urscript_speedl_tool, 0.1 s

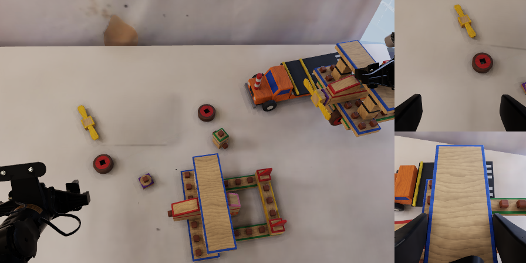R 415 632 509, -26 72 64, 96 9 28, 63. L -292 659 227, -9 75 66, 99 2 12, 77. Camera 845, 0 88 48, 100 0 0

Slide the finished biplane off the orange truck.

speedl(in_tool([-0.167, 0.034, -0.100, -0.02, 0.02, 0.07]), a=5) # right
rq_move(196) # right
speedl(in_tool([0.003, 0.012, 0.001, 0.00, 0.00, 0.00]), a=5) # left
rq_move(57) # left
